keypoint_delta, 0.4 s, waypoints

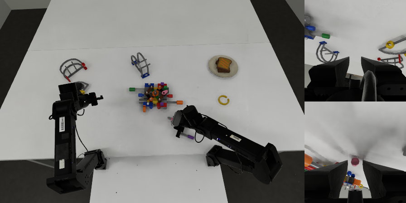R 101 892 381, -53 72 44, -38 26 -89, 29. L -309 734 431, 12 76 64, -98 20 -5, 25. Camera 908, -2 87 49, 100 2 0

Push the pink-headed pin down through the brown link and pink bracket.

R500500500488507475510492526 L500500500495501500504499500
